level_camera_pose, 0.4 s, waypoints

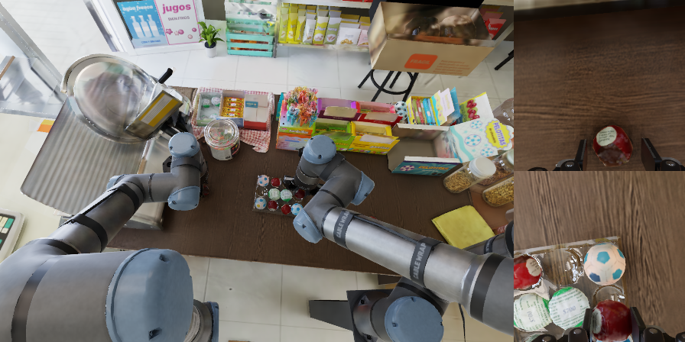R 166 881 336, 0 100 0, 96 0 -26, 36. L -182 907 362, 0 100 0, 17 0 99, 52. Camera 939, 1 90 43, 100 -2 0
R541720334500600500596500474036 L455727340500600500517500599052

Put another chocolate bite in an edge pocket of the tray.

R542723334500600500596500474050 L455730340500600500517500599018
